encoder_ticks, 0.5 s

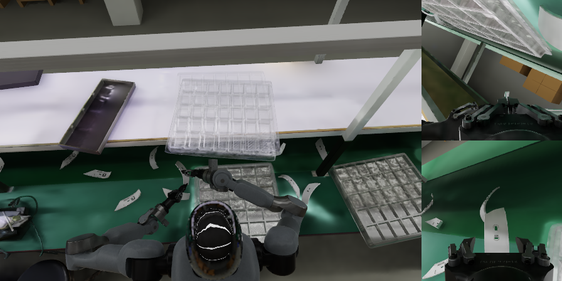R joints -26 64 -33 106 104 -23 45, 508 120 200, 51 62 -60, 29 -78 -56, 67. L joints 47 -25 49 -98 97 41 -15, 451 132 141, 74 -67 -5, 58 67 -47, 3. Camera -137 3 1429, 56 -2 -83, -6 -100 -2
1751,2772,1678,3250,3234,1786,2562,67,2584,1762,2608,933,3150,2512,1880,3

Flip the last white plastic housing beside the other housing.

1805,2815,1633,3152,3239,1789,2515,68,2584,1762,2608,933,3150,2512,1880,0
